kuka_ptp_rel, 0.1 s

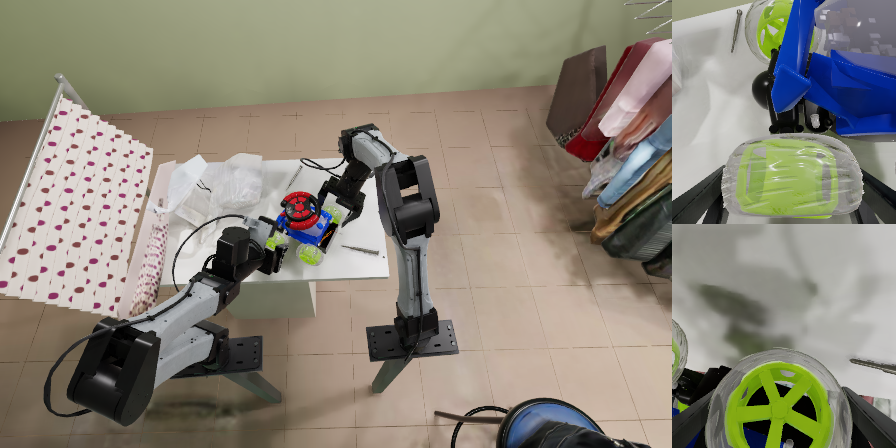R joints 13 121 92 -74 -31 33, 320 -64 70, -31 47 -83, -45 -84 -31, 71. L joints -26 59 12 11 5 1, 258 91 68, 69 -43 -58, -50 -86 3, 71. Camera -196 -41 941, 49 -3 -87, -8 -100 -1

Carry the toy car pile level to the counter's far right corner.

R: PTP_REL {A1 -0.33, A2 0.73, A3 -0.23, A4 0.99, A5 0.15, A6 -0.60}
R: GRIP(57.8)
L: PTP_REL {A1 -1.29, A2 1.88, A3 -0.63, A4 2.40, A5 -0.94, A6 -0.67}
L: GRIP(57.9)
